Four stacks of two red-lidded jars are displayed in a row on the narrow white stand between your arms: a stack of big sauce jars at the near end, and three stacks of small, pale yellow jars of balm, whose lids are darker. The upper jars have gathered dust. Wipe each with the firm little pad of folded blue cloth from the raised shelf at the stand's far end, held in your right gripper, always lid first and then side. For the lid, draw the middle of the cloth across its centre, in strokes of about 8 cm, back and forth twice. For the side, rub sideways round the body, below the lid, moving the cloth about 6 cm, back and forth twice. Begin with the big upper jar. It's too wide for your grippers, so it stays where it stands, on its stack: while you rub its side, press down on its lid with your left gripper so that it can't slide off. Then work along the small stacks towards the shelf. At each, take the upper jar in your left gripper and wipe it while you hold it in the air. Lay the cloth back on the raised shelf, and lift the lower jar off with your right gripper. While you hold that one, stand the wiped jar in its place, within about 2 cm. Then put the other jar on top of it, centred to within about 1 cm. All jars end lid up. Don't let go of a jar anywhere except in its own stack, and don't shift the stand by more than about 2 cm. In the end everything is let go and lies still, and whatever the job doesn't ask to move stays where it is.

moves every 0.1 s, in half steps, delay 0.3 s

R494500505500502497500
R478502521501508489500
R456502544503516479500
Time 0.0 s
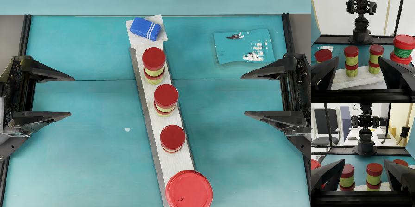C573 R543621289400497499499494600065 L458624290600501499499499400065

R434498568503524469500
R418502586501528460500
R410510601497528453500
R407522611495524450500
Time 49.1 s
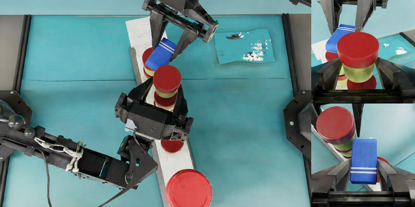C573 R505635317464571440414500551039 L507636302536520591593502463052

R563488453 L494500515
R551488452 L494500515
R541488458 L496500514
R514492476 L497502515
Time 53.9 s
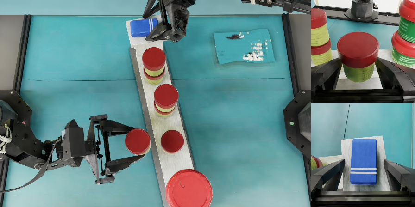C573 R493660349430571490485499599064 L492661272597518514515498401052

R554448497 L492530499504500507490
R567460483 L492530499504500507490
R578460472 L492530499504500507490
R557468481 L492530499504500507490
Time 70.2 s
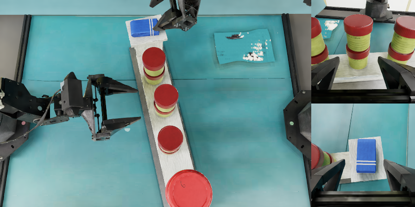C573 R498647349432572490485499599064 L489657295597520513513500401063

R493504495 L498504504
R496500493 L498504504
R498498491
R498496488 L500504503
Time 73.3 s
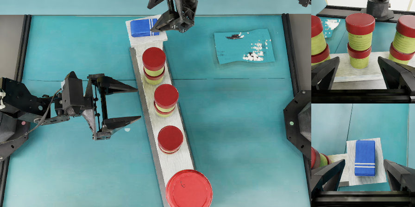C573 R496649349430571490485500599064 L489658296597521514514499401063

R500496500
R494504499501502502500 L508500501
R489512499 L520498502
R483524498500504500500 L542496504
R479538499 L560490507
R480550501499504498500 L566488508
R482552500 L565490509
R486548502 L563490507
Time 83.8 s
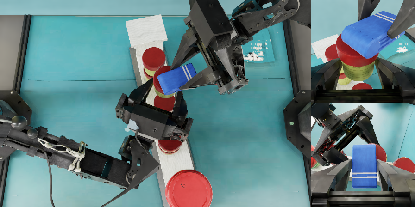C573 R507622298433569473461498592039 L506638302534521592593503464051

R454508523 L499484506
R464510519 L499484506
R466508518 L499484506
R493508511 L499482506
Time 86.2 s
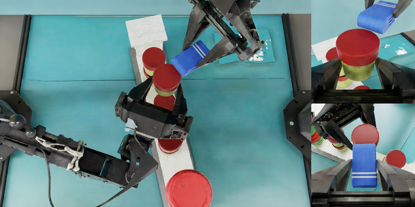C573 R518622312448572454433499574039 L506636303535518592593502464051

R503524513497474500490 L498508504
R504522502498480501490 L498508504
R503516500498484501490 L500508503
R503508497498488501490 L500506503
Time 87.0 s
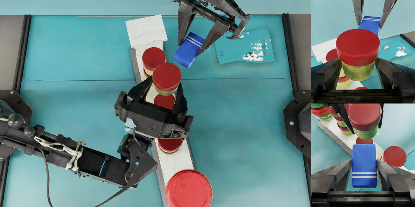C573 R518630317462571441416500554039 L506635303535518592593502464051

R500502490500494500490 L500508503
R502496493 L500508503
R503492497 L500508503
R504492499 L500508503
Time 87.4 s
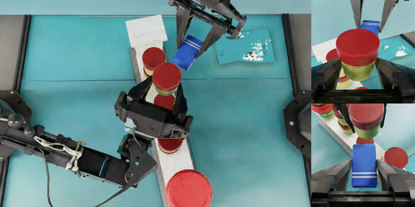C573 R517632316465571439414500550039 L506635303535518592593502464051

R504492499 L500506503
R504492499 L500506503
R504492499 L501506502
R504492499 L501506502
R504492499 L501504502
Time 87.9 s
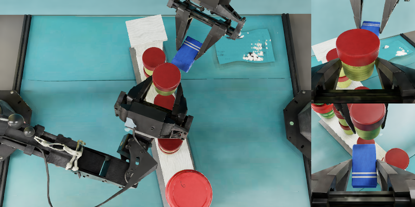C573 R517632316465571439413500550039 L506635303535519592593501464051

R503492500 L501506502
R503492500 L500504503
R503492500 L500504503
R503494500 L500506503
R503494500 L500506503
R500490482 L500506503
R499488464 L500506503
R500488450 L500506503
R502490446 L501506502
R493494470 L500504503
R480494483 L499504506
R462494495 L499504506
R445494506 L499504506
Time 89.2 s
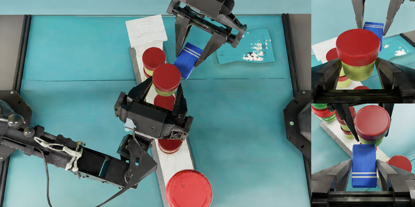C573 R516631311464572441414499551039 L506636302535519592593501464051

R437494503 L501504507
R434494495 L502502506
R442492478 L502500506
R453494466496494501490 L502500506
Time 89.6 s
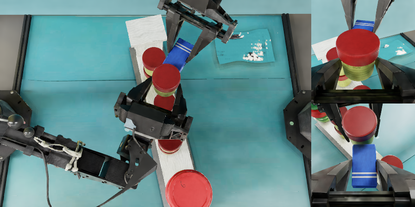C573 R510631315464572441414499551039 L506636302535519592593501464051

R483492473496496501490 L499502506
R509494482 L499502506
R534496485 L498502507
R555494478 L498502507
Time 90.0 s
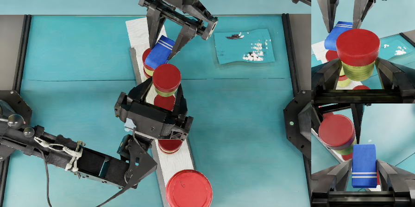C573 R502631315464572441414499551039 L506636302536519591593501464051

R566492466 L496502508
R565490454 L495502512
R554492450 L494504515501494502490
R543494454 L494504515501494502490
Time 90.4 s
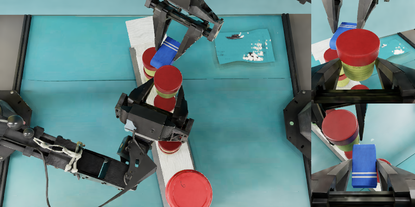C573 R510631314464572441414499552039 L507636301537519591593501462051

R515494472 L496504514
R491494486 L496504514
R469494500 L499504514
R451494510 L499504514
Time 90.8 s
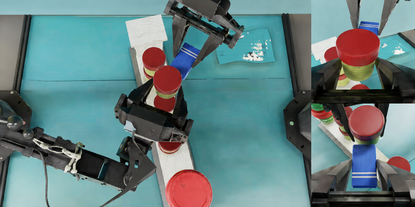C573 R516631311464572441414499551039 L507636301536519591593501463051

R438496507 L500504513
R435494500 L502504512
R445492483 L500502510
R454492470 L500502510
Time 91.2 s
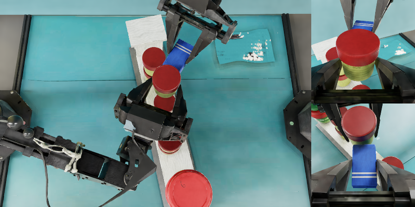C573 R508631315464572441414499551039 L506636302535519592593501464051

R484494474 L501504507
R507496484 L501504507
R536496483 L499504506
R555496478 L499504506
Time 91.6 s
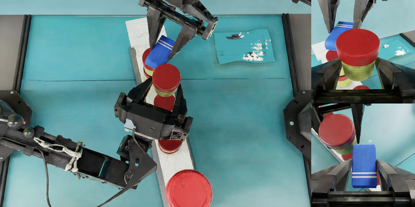C573 R502630315464572440414499551039 L506636302535519592593501464051

R564492465 L496502508
R566490451 L496502511
R553490448498494501490 L495502512
R543492451498494501490 L496504511
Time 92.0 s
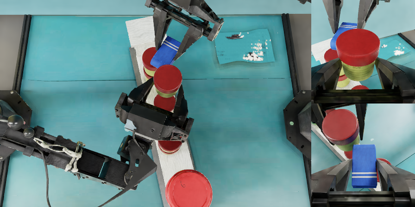C573 R510631314463572441415499552039 L507636301537519591593501463051

R525496492497498500490 L496504511
R513496531496500501490 L498504510
R507498536 L496504511
R485506551498516501490 L493506501498504501490
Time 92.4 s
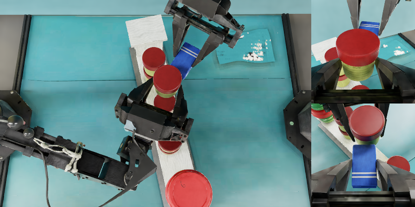C573 R516630311464572440414499550039 L507635302536519591593501463051

R465510561500530500490 L488508489498514501490
R468510550498528501490 L487504485498514501490
R466510549498530501490 L476498481500526500490
R458510553498536501490 L465502474500538500490
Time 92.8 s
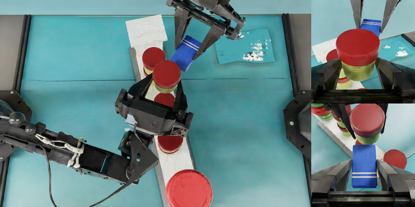C573 R514632319459572443418499558039 L506637304537520591593502462051

R450514559498540501490 L460504468500546500490
R449514563500542500490 L458508465500548500490
R449512563500542500490 L458508465501548502490
R450514565500542500490 L458512468501548502490
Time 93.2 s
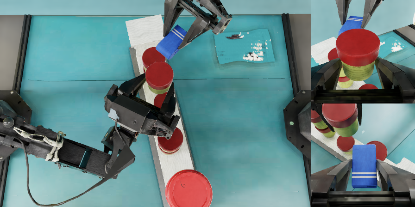C573 R507634326450571451430499571039 L501637303551520583585501447051

R453518562501542502490 L458514468501548502490
R455520561501542502490 L458518468503548503490
R462532555501542502490 L460528471503548503490
R468542550501542502490 L465538474503546503490
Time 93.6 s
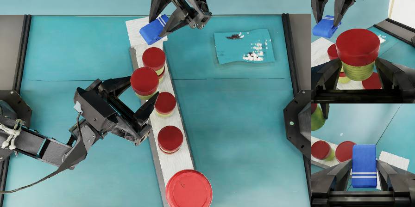C573 R498637336439571465449500586039 L494638299572520566568499426051

R483562535500538500490 L477554485504540505490
R494582524499534498490 L488564489504534505490
R498578517499528498490 L492564491505528506490
R502564509499518498490 L495574491505530506490
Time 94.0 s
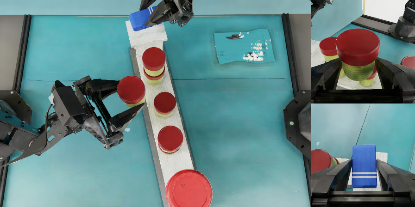C573 R492644346432571482473498596039 L489641296588518544545498411051

R503552500497510500490 L497590490505534509490
R503532497497504500527 L496600493505530509490
R505516496499502498527 L495602494505524509490
R505508496499500498519 L494584492505514506490
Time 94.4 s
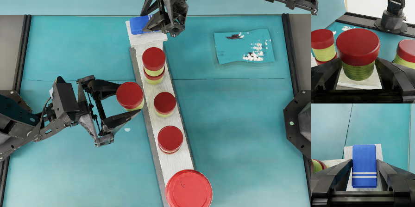C573 R491655349430571490484498599039 L488650295594517528529497404051

R505504496 L492568494504506505490
R523482496 L492546494
R543458498 L491530495
R541456502 L491522495
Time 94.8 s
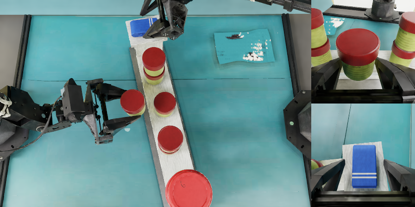C573 R492656348430571490485499599064 L489663295596518519519499402051

R554454497 L490522498
R570464484 L490522498499500506490
R580464475 L490522498499500506490
R557474484 L490522498501500507490
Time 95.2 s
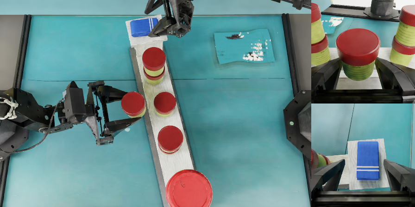C573 R498651347431571489484500599064 L489663295597518519519500402051

R543492467502500499500 L489522499501498507490
R539508447 L490520498
R542512429502498499500 L490520498
R528508443 L490518498
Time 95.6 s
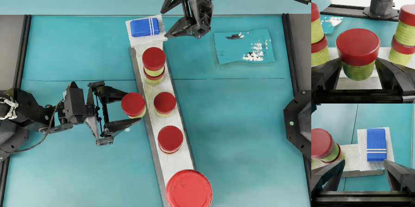C573 R507648342431571490484499599064 L489664295596518519519499402051

R525512443500496497500 L492518496
R527518436 L492518496
R531522422500496497500 L492518496
R524518441 L492518496
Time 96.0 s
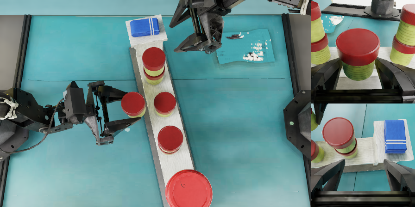C573 R511650333431572489482499598064 L489664295596519519520499402051

R524520441499498496500 L491518495
R529524435499498496500 L493516495
R533526424 L495510494
R525520443 L496510495
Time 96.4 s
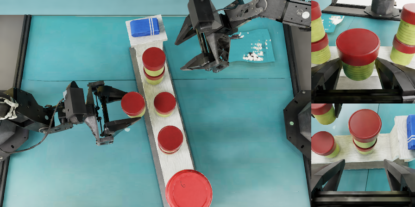C573 R516653321433573487480498598064 L488665295596520520520500402051

R521528447500498497500 L496510495
R519536448499498496500 L496508495
R517538445 L496506495
R514532452499498496500 L496506495
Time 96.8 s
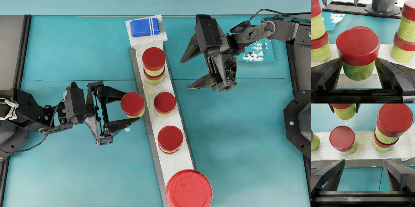C573 R519656310433573486478498597064 L488665295596520520520500402051

R513524469 L496506495
R506526479 L496506495
R501528489 L496506495
R500532490 L496506495
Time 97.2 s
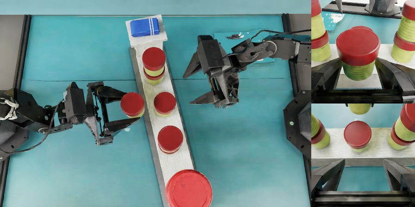C573 R520659303434574485476498597064 L488665295596520520520500402051

R499532493 L497504497
R501532492
R501532492
R501532492
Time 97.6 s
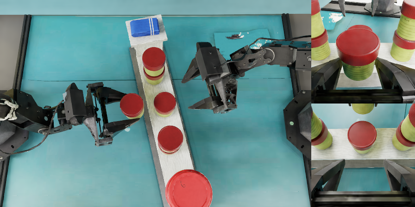C573 R518662302433573485477498597064 L488666295596520519520500402051

R502528493
R505524493
R507518496
R509518498
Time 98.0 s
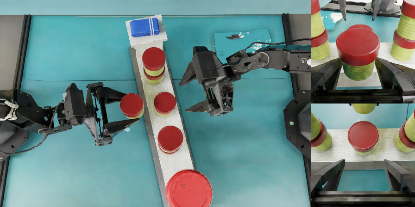C573 R517664301433573485477498597064 L487666295596521519520500402051

R509518498
R510518497
R510518497
R509516498
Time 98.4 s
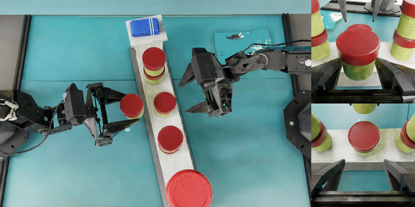C573 R517664301433573485477498597064 L487666295596521519520500402051

R507516496
R509516498
R509516498
R507516496
R509516498
R509516498
R498518494499502496500
R486518493499506496500
R465516490500508497500
R449510488502508499500
R444508489
R445506491
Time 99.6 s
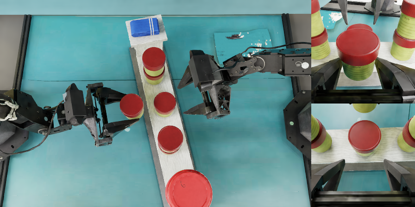C573 R514666299434574487480500598064 L487666295596521519520500402051

R454506494
R461504496
R475504498502500499476
R487502500502500499476
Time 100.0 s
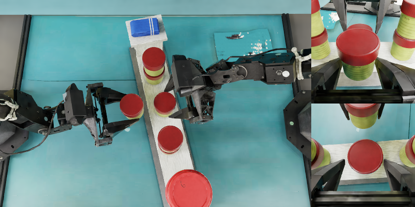C573 R506667298434574488482500598064 L487666295596521519520500402051

R497502500502500499486
R498500501501500502487
R498500501500500500487
hold
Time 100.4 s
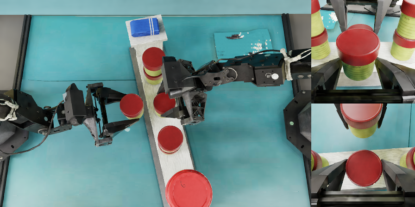C573 R503667297434575488481499598054 L487666295596521519520500402051

R501488502
R501476502
R512452505
R519432507
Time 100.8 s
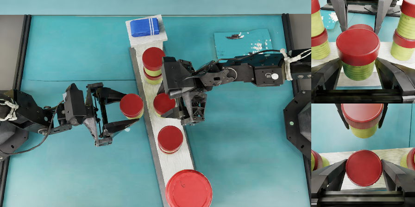C573 R503667297435575488481500598054 L487666295596521519520500402051

R534428513
R547434519
R555442522 L511502501
R562454521 L522504505
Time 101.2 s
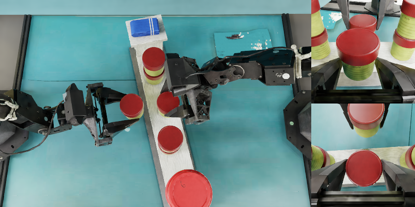C573 R507657297435575487480500598054 L487666295596521519520500402051

R565460519 L546504509
R564460517 L564504517
R552470516 L573504522497498500490
R541480512 L575504521
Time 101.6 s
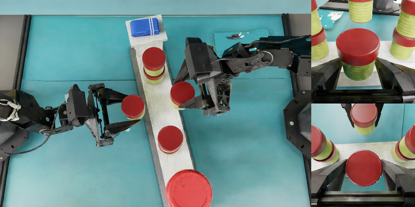C573 R517647299434574487480499598054 L491668295596521518519501402051

R526496510 L568510519
R514504507 L559512518
R508510506 L541518515
R505510506 L527520511499498498490
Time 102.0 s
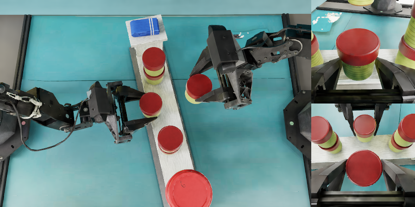C573 R522643300434574487480499598054 L502671297596523518519501402051

R505510506 L518518509
R505510506 L512514508
R505510506 L509506508500500497514
R505510506 L506504508500500500514
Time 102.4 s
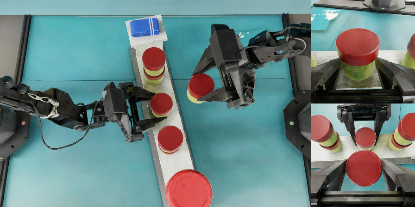C573 R523643300434574487480499598054 L506675298595523519519500402051

R505510506 L505502506498500501510
R505510506 L505496506
R494510505 L505494509
R484508503 L505492509
